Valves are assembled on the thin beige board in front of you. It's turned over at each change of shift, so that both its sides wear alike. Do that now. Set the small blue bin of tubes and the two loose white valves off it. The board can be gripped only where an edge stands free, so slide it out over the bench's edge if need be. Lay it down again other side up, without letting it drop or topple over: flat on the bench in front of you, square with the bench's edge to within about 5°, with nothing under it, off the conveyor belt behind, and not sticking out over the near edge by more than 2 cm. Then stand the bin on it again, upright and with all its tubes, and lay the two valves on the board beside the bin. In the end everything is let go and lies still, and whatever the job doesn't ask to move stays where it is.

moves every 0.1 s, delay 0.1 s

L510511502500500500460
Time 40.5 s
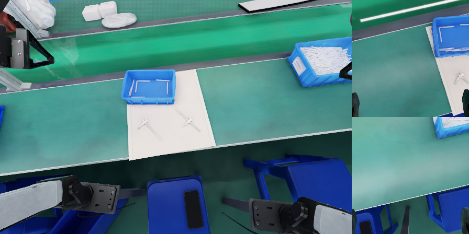C565 R593565302503590544600501490098 L418561317505586551600499492098

L521521505500501500460
L523522506500500500466
L520515508502505503486
L516510510503511505493
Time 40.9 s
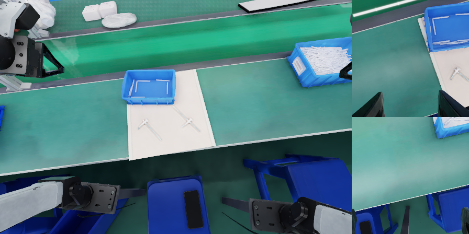C565 R593565302503590544600501490098 L426569317507589546599499486046

L516512509502517508500
L518515508501521509500
L520518508499524510500
L520521509498525510500
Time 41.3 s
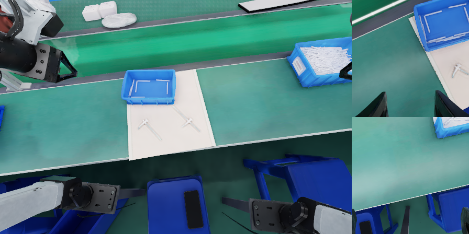C565 R593565302503590544600501490098 L432574319509590543595505469046

L520522509498525511500
L520522509498526511500
L521521508498526511500
L520521508498526510500
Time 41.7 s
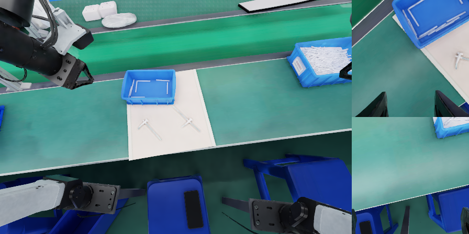C565 R593565302503590544600501490098 L439582320511592537583512445046

L520522508498526510500
L520522507497526510500
L521522507497526511500
L521523507497526511500
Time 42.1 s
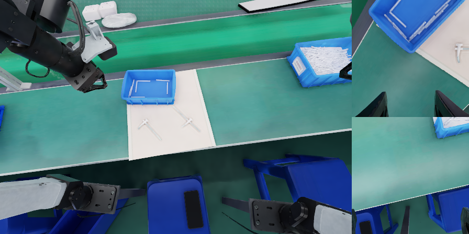C565 R593565302503590544600501490098 L445589322510595530565517426046

L520522506497526510500
L520522506497526510500
L520522506497526510500
L521521507497526510500
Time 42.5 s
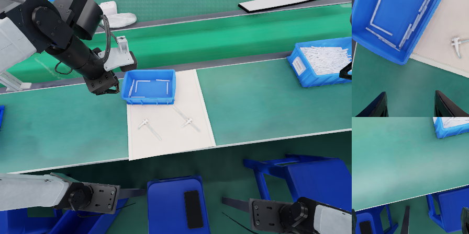C565 R593565302503590544600501490098 L452597323507597523541518411046

L520520507497526510500
L521518508497526509500
L522516509498525508500
L521515509499522507500
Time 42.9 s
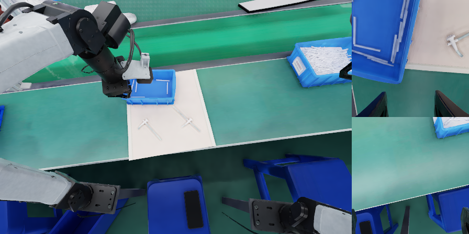C565 R593565302503590544600501490098 L459605324502599516516515402046

L516512507499518506500
L513510506500511504500
L511508506500506502500
L510507506501503500500
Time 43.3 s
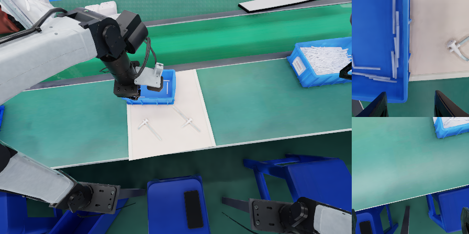C565 R593565302503590544600501490098 L463610325499599514502514401046

L510507505
L509506504
L508507502
L507509501
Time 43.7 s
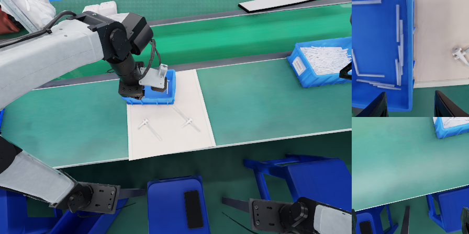C565 R593565302503590544600501490098 L466611327501599516500516401046

L506510501
L505509500
L503507499
L501505498
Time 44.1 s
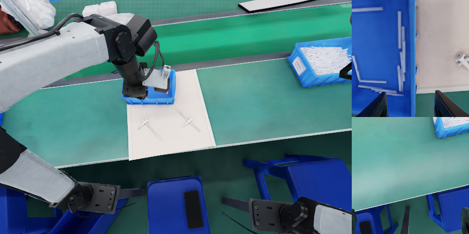C565 R593565302503590544600501490098 L468613327501599517499517401046

L500504498
L499504497
L499504498
L499503498
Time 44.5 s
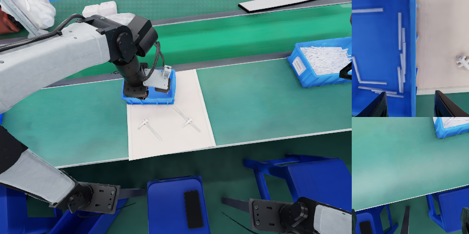C565 R593565302503590544600501490098 L468613327501599516500516401045

L499503497
L499503498
L499503498
L499503497
L499503497
L499503497
L499503498
L499503498
L499503498
L499502497
L499502498
L499502498
L499502498
L499501498
L499501498
L500501498
L500501498
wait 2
L500513500
L500525502
L500525502
L502524505
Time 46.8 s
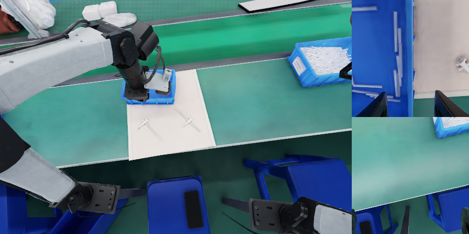C565 R593565302503590544600501490098 L467619326499599513500513401045

L503519508
L503518508
L502513505
L502511505
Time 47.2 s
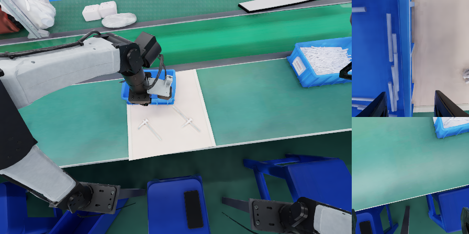C565 R593565302503590544600501490098 L468625327499599514500514401045

L502509505
L501510504
L501511503
L500509503
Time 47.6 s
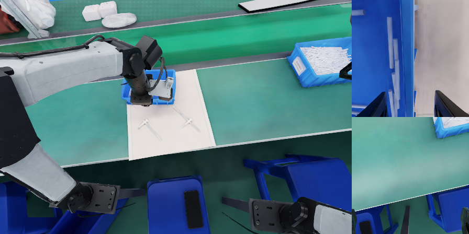C565 R593565302503590544600501490098 L468628328500599515500515401045

L500508503
L500509503
L500509502
L499507502
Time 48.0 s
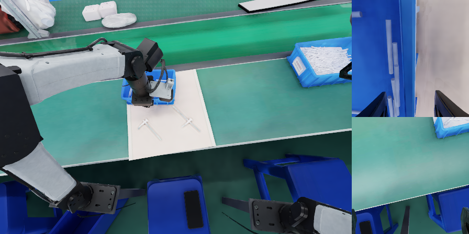C565 R593565302503590544600501490098 L469630329500599515500515401045

L499504502
L499502502
L499501501
L499501501
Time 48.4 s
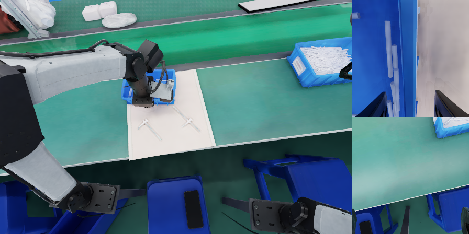C565 R593565302503590544600501490098 L469631329500599515500515401045

L498501501
L498501501
L499501501
L498501501
L498501501
L498501501
L499501501
L499501501
L499501501
L499501501
L499501501
L499501501
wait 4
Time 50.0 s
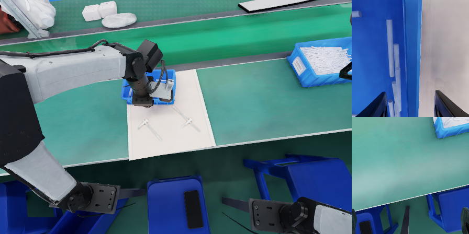C565 R593565302503590544600501490098 L468631329500599515499515401045

L500501499499500500460
L500501499499500500460
L500500499500500500477
hold
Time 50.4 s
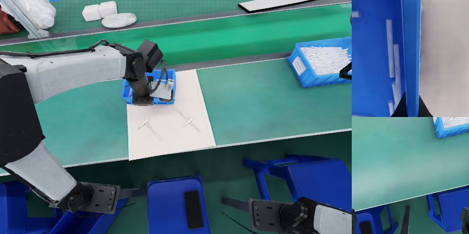C565 R593565302503590544600501490098 L469631330500599517499517401004

L500500498
L500500497
L499500496
L499500496
L499500496
L499500496
L499500496
L499500496
L500500497
L500500497
